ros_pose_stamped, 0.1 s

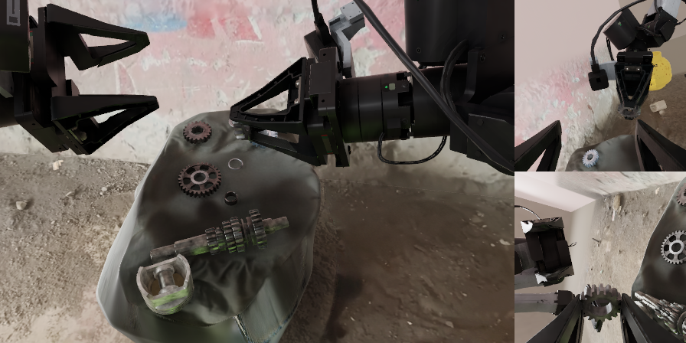R 258 -23 166, 20 93 -30, 25 -35 -91, 35. L 273 80 212, 20 -98 7, -91 -22 -34, 67. Camera -22 -17 408, 66 -3 -75, -2 -100 2
right_pose: {position: {x: 0.2584, y: -0.0232, z: 0.1658}, orientation: {x: -0.805, y: -0.043, z: -0.156, w: 0.571}}
right_gripper: {position: 0.0346}
left_pose: {position: {x: 0.2731, y: 0.0800, z: 0.2117}, orientation: {x: 0.446, y: -0.515, z: 0.640, w: 0.356}}
left_gripper: {position: 0.0669}

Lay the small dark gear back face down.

right_pose: {position: {x: 0.2578, y: -0.0505, z: 0.1271}, orientation: {x: -0.902, y: -0.060, z: -0.150, w: 0.400}}
right_gripper: {position: 0.0000}
left_pose: {position: {x: 0.2730, y: 0.0892, z: 0.2083}, orientation: {x: 0.459, y: -0.505, z: 0.643, w: 0.347}}
left_gripper: {position: 0.0684}
